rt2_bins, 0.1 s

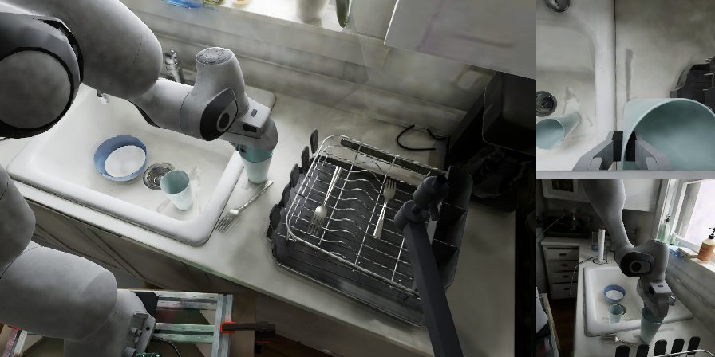R 415 -261 117, -4 -13 -99, -31 -94 14, 2. Camera -113 -349 848, 51 2 -86, 4 -100 0

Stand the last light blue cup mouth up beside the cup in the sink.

0 131 134 138 128 128 128 255
